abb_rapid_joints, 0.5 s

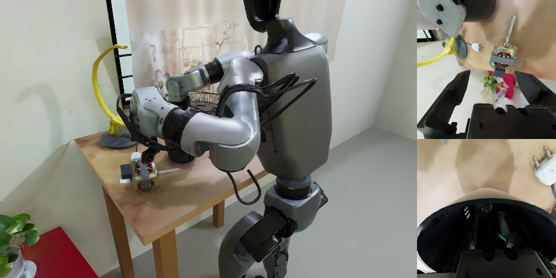R joints -111 27 89 66 26 41 70, 224 145 58, -4 4 -100, 91 41 -2, 34. L joints 48 47 65 -28 8 -34 -63, 138 303 139, 56 -12 -82, -79 22 -57, 80. Camera -402 533 461, 69 -55 -47, -62 -78 0
T_ROB_R: MoveAbsJ [-111.3,26.9,88.8,66.4,26.3,41.1,69.9], vmax, fine, tool0;
T_ROB_R: g_MoveTo 33.7;
T_ROB_L: MoveAbsJ [47.6,47.4,64.6,-28.2,8.4,-33.8,-62.8], vmax, fine, tool0;
T_ROB_L: g_MoveTo 80.5;

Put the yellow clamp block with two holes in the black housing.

T_ROB_R: MoveAbsJ [-119.9,18.4,85.4,51.4,28.9,50.0,72.2], vmax, fine, tool0;
T_ROB_R: g_MoveTo 34.0;
T_ROB_L: g_MoveTo 81.8;
